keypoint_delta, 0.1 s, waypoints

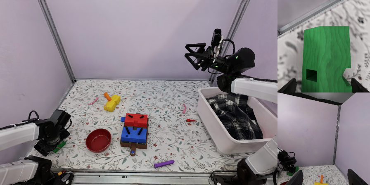R 203 218 524, -92 -30 23, 28 -10 96, 72. L -435 620 348, -44 85 29, 52 -2 85, 86. Camera 649, 0 64 77, 100 1 0

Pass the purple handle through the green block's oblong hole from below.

R501500502498502492498501502 L500502503508503502502503495
